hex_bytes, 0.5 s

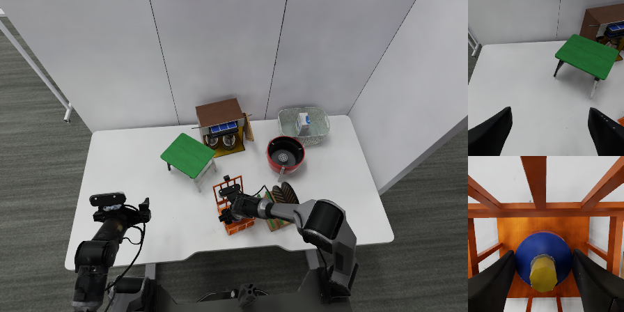R 10 996 344, -11 96 25, 92 0 40, 57. L -288 749 290, 0 62 78, 100 -1 1, 79. Camera 1035, 0 86 51, 100 0 0

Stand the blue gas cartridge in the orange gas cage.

8048007FC80080880746080080080080080080031C
